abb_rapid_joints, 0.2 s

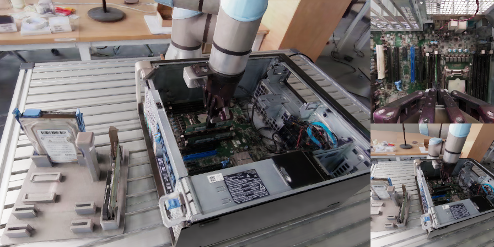R joints 61 -94 133 -130 -90 242, 392 -63 81, -1 0 -100, -100 1 1, 2. Camera 740 -303 492, -63 30 -72, 31 94 12
MoveAbsJ [60.9,-94.0,133.5,-130.5,-89.6,242.5], vmax, fine, tool0;
g_MoveTo 1.7;

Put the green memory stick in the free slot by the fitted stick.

MoveAbsJ [60.9,-93.4,133.9,-131.4,-89.6,242.4], vmax, fine, tool0;
g_MoveTo 0.0;
